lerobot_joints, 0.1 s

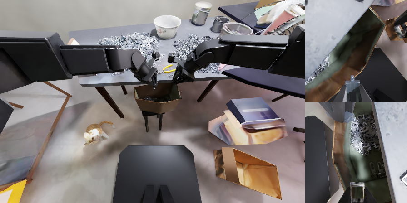R joints -77 38 96 -90 -78 30 47, 537 -80 27, -3 50 -86, 99 -11 -10, 13. L joints 75 -31 -96 100 103 20 -48, 530 16 21, 1 -50 -87, -64 -67 38, 12. Torso joints 131. Base. Camera 218 23 391, 50 1 -87, 0 -100 -1
{"right_j1.pos": -77.0, "right_j2.pos": 38.2, "right_j3.pos": 96.4, "right_j4.pos": -90.2, "right_j5.pos": -77.8, "right_j6.pos": 30.3, "right_j7.pos": 47.2, "right_grip.pos": 13, "left_j1.pos": 75.2, "left_j2.pos": -30.9, "left_j3.pos": -95.9, "left_j4.pos": 100.2, "left_j5.pos": 103.4, "left_j6.pos": 20.4, "left_j7.pos": -47.6, "left_grip.pos": 12, "t1.pos": 131.2, "forward.pos": 0.0, "left.pos": 0.0, "turn_left.pos": 0.0}

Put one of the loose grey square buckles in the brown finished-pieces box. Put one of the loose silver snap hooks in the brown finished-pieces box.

{"right_j1.pos": -77.0, "right_j2.pos": 38.3, "right_j3.pos": 96.3, "right_j4.pos": -90.3, "right_j5.pos": -77.8, "right_j6.pos": 30.3, "right_j7.pos": 47.2, "right_grip.pos": 7, "left_j1.pos": 75.3, "left_j2.pos": -30.9, "left_j3.pos": -95.7, "left_j4.pos": 100.2, "left_j5.pos": 103.6, "left_j6.pos": 20.4, "left_j7.pos": -47.6, "left_grip.pos": 6, "t1.pos": 131.2, "forward.pos": -0.1, "left.pos": -0.2, "turn_left.pos": 0.0}
